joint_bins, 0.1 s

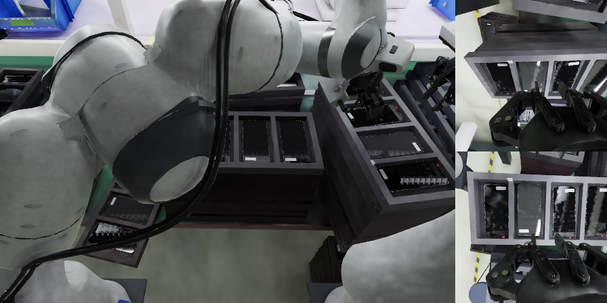R joints -2 0 -29 -117 11 107 43, 457 -521 481, -4 25 -97, 98 19 1, 42. L joints -69 30 18 -85 -29 133 43, 434 -354 470, 5 -41 -91, 99 13 0, 42. Camera -123 -5 991, 62 1 -79, 2 -100 0

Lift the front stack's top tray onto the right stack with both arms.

127 125 128 127 126 127 128 121 126 119 129 117 131 130 127 121
